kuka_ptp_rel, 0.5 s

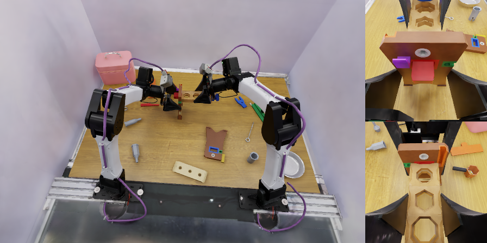R joints 20 118 98 -29 -62 -45, 411 -3 170, -3 94 -35, 100 2 -2, 54. L joints -10 114 75 0 75 38, 409 73 132, 2 -98 -17, -100 -2 1, 82. Camera -171 36 843, 54 2 -84, 6 -100 2

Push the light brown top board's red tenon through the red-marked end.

R: PTP_REL {A1 -0.06, A2 0.42, A3 0.60, A4 -0.61, A5 -0.32, A6 -0.05}
R: GRIP(86.3)
L: PTP_REL {A1 0.00, A2 0.00, A3 0.00, A4 -0.08, A5 0.00, A6 0.01}
L: GRIP(40.6)
